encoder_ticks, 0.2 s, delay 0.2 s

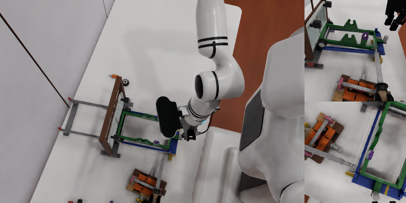R joints 95 100 19 99 75 -66 -92, 207 -2 102, 9 2 -100, 45 -89 2, 21. L joints -11 -76 -61 -62 -120 73 287, 234 209 70, 0 -75 -66, -99 -8 9, 13. Camera 227 260 949, 11 -36 -93, -96 -29 0
3130,3191,2265,3173,2903,1301,1005,21,1919,1179,1355,1343,686,2876,5319,13

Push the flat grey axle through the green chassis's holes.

3134,3210,2274,3144,2920,1293,1035,22,1919,1179,1355,1343,687,2875,5318,0
